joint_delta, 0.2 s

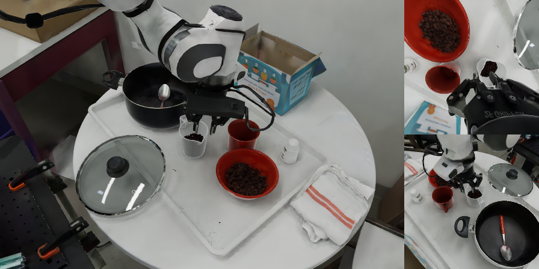R joints -20 37 13 -110 -9 142 -50, 596 -52 95, -8 8 -99, -75 65 11, 34. Camera 197 -524 711, 44 54 -72, 78 -62 2

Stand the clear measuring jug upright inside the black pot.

R510521486509483524506499
